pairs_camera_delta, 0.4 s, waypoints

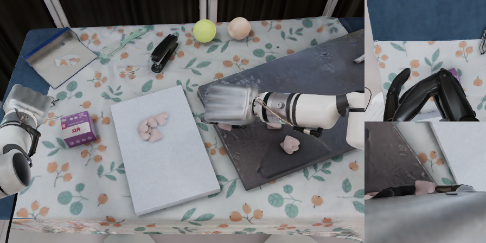R 98 5 764, 4 49 87, -97 -18 14, 31, tips -13 96 121, -24 123 139, -27 82 85, -45 82 84, -55 84 61. L -338 19 756, -4 61 79, 7 -79 61, 53, tips 32 86 125, 48 131 135, 39 81 78, 58 80 75, 65 81 52. Camera 740, -7 -50 -86

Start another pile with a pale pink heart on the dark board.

R: position x=+37 y=+8 z=+4 rotation rx=+0.4 ry=+0.0 rz=+0.0 grip=-17 thumb thumb_x=+0 thumb_y=+0 thumb_z=+0 middle middle_x=+0 middle_y=+0 middle_z=+0 ring ring_x=+0 ring_y=+0 ring_z=+0 little little_x=+0 little_y=+0 little_z=+0 | L: position x=+0 y=+0 z=+0 rotation rx=+0.0 ry=+0.0 rz=+0.1 grip=+2 thumb thumb_x=+0 thumb_y=+1 thumb_z=-1 index index_x=+0 index_y=-1 index_z=+0
